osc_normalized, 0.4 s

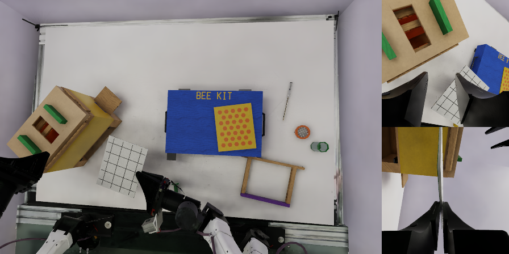R 210 50 181, 30 95 3, -16 2 99, 3. L 268 267 333, 80 4 -59, 35 -84 42, 40. Camera 327 -194 896, 5 13 -99, 4 -99 -13

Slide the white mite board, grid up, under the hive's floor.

[-0.032, 0.187, -0.184, -0.019, 0.102, -0.167, 1.00, 0.029, 0.102, -0.021, 0.161, 0.056, 0.163, 0.21]
